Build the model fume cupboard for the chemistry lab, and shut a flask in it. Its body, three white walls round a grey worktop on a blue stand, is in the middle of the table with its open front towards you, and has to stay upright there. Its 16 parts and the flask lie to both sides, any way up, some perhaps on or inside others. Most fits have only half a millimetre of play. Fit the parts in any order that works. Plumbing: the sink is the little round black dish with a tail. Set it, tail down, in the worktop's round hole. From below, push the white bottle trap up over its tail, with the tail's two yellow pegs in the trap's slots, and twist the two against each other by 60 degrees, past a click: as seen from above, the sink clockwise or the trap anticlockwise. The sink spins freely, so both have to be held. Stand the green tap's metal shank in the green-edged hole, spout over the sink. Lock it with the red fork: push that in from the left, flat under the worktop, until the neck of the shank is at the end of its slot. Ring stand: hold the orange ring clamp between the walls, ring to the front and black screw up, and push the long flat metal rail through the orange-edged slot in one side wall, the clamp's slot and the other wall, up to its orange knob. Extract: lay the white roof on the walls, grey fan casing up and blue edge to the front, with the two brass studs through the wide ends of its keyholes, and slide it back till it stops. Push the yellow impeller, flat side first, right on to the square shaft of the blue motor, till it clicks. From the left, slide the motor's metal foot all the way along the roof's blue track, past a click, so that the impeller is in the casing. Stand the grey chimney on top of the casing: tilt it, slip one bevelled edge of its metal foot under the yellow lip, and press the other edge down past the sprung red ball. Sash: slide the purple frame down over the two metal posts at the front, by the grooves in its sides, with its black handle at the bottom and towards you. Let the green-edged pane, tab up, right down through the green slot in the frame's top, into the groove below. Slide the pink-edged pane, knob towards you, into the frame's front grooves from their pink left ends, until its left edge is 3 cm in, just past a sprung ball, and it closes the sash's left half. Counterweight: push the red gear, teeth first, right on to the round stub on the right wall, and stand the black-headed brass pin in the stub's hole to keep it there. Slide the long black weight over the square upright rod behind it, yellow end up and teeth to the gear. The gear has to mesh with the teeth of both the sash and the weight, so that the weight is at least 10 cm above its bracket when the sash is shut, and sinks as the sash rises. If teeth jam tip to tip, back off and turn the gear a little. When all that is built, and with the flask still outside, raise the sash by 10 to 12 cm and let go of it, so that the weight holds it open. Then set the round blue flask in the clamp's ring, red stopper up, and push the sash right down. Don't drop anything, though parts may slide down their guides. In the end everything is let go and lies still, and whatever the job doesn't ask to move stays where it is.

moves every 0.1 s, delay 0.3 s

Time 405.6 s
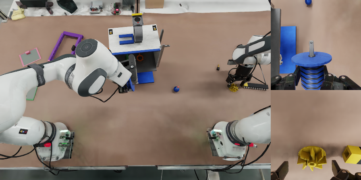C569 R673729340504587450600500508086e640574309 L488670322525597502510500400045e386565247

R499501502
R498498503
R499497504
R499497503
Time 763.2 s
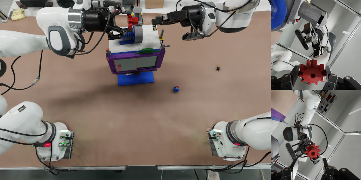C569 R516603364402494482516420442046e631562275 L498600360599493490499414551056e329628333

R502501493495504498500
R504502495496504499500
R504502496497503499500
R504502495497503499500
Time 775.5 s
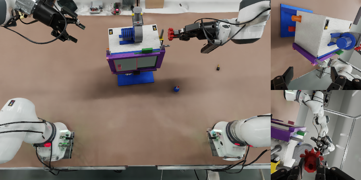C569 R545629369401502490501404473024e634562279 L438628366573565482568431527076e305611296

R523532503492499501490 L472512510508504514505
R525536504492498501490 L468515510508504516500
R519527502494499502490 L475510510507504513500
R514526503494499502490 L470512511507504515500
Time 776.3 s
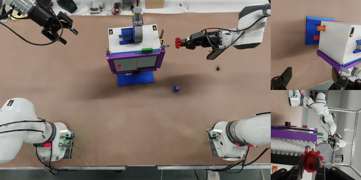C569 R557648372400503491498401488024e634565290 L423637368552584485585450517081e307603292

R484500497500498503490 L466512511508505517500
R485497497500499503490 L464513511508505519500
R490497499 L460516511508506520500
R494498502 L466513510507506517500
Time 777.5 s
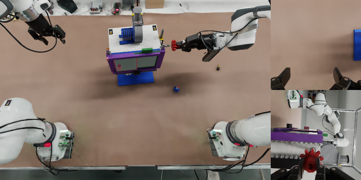C569 R553651372401502489499400491024e632567294 L395653374503600498600497503085e314590284

R501499498 L499486460512512511483
R501499498 L502487459513513511489
L506488459514513510490
L506489466513512507490
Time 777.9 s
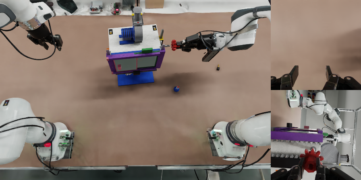C569 R553651372401501489500400490024e632567294 L394650364491599504599509495057e315588278

L514493469514513507490
L520495472515514508490
L530500478516514510482e497505515
L538504484516515511491e507496527
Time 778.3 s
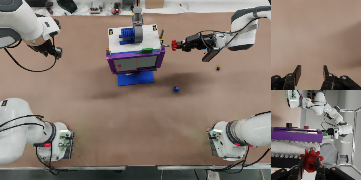C569 R553651372401501489500400490024e632567294 L397648352478596516596524485046e315586272

L535503491513512508491
L540505497512512508500
L542505502512511509500
L541504505512510509500e536477531
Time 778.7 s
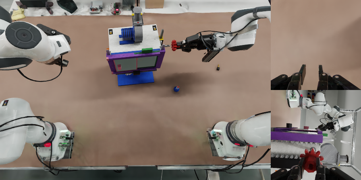C569 R553651372401501489500400490024e632567294 L405651343470589533589539475028e317585274

L547506506513511510500e546472531
L552508505514512511500
L549507505512511509500
L551508505513511510500
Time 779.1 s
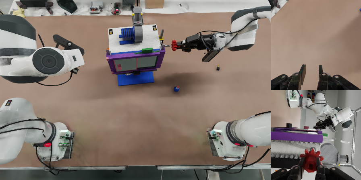C569 R553651372401501489500400490024e632567294 L413654342466584543583548471028e323581280

L553508506513511510500e569470511
L551505507512510509500e566475509
L555505506512510509500
L559505506512511509500
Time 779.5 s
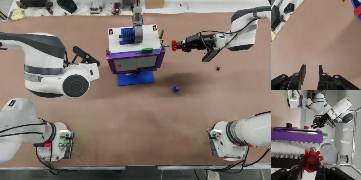C569 R553651372401501489500400490024e632567294 L425659341462573557571562468028e339572286

L555503506512510508500
L557504506513511509500
L559506506513511509500
L557505505512511508500
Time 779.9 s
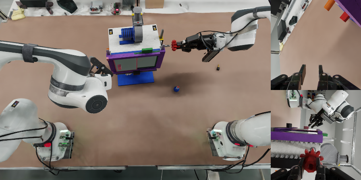C569 R553651372401501489500400490024e632567294 L436664341460563567560573468028e358566285

L559506505513511509500
L561506504514512509500
L558504504513511508500
L561505503513512508500
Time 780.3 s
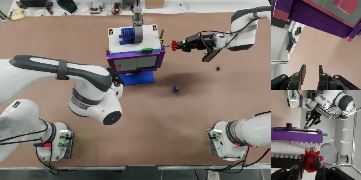C569 R553651372401501489500400490024e632567294 L447668341461551576548582470028e377563278

L563505502513512509500
L560504501512512508500
L562504500512513509500
L565505499512514509500
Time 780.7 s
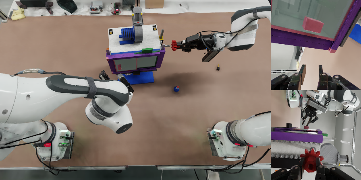C569 R553651372401501489500400490024e632567294 L457672341463540584538589474028e394565270

L561503498511513509500
L563503498511513509500e547532462
L565503497512513510500e545536460
L562500497511513509500
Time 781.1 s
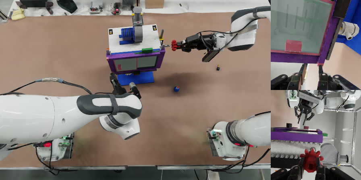C569 R553651372401501489500400490024e632567294 L471677341469526592524595481028e412572260

L561499497511513508500
L556498498510512507500
L551495498508510506500
L547493497507509505500
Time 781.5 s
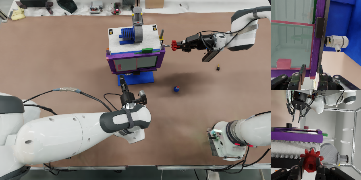C569 R553651372401501489500400490024e632567294 L481682340475516596513598487028e423580252

L542491496505508503500e511517482
L539490495504507502500e507514484
L536488495504507501500
L534486495504507501500
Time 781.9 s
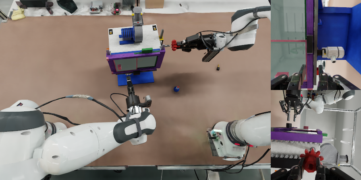C569 R553651372401501489500401490024e632567294 L489685340481506598504600494028e430588246

L533486495503507501500
L532486496503506501500
L532486496503506501500
L530485496502506500500
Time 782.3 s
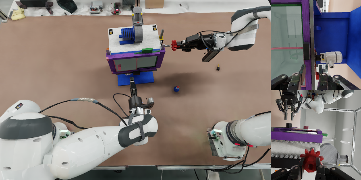C569 R553651372401501489500401490024e632567294 L493687340485502599500600498028e433592244

L527484495502505499500
L525484495501505498500
L524483495501504498500
L523482495501504498500
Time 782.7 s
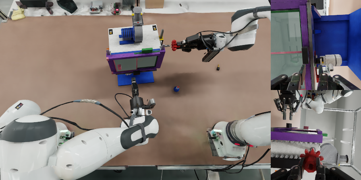C569 R553651372401501489500400490024e632567294 L495688340486501599498600499028e435594243

L523482495501504498500
L520485495501504498500
L513490496
L505495498
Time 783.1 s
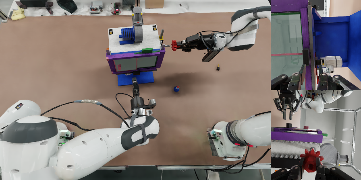C569 R553651372401501489500400490024e632567294 L497687340487500599498600500028e435594242

hold
L497501502
L496501502
L496501502
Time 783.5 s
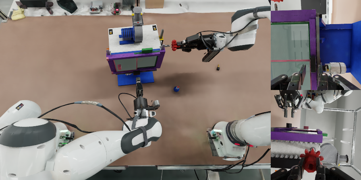C569 R553651372401501489500400490024e632567294 L502683338491499600500600501028e434594241

L496502501
L497502501
L497502501
L498501500
hold
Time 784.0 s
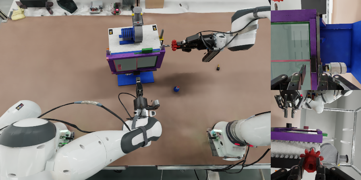C569 R553651372401501489500400490024e632567294 L502683339490499600500600501028e434594241

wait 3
L499499509
L498499517
L497499525499499499495
L495499530499499499495
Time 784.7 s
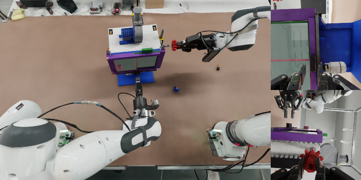C569 R553651372401501489500400490024e632567294 L502683339490499600499600501028e434594241

L496496525499499499494
L497494518
L499490508
L500486501
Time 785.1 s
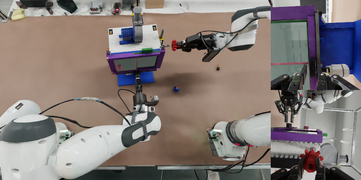C569 R553651372401501489500400490024e632567294 L501683347490500599499600500022e435594244

L501477498
L500468498
L500457498
L500447498
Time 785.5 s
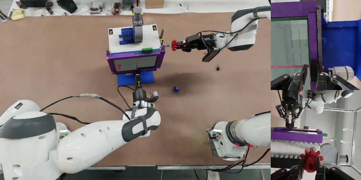C569 R553651372401501489500400490024e632567294 L500682349490500599499600500021e435593246

L500441498
L500439497
L499438497503499500500
L499438497504499500500
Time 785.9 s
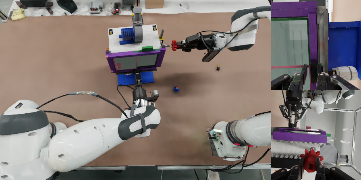C569 R553651372401501489500400490024e632567294 L501676349490503599500600497021e431588247

L499443497504499500500
L498447497504499501500
L498454497504499501500
L498460497504499501500
